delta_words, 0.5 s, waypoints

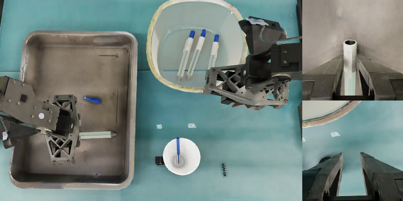R 167 667 180, -13 99 0, 98 13 -16, 21. L -188 796 127, -1 100 0, -3 0 100, 14. Camera 812, 0 97 26, 100 0 0

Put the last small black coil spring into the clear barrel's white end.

R right 17 down 24 near 104 tipaway 1 ccw 12 tipleft 3 open 1 L right 1 up 55 tipaway 0 close 14
